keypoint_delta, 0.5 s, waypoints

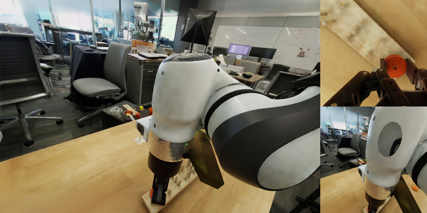R 39 359 206, -1 100 1, -14 1 -99, 35. Camera 399, 6 45 89, 99 -12 0

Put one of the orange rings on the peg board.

R500500501495501466505501535
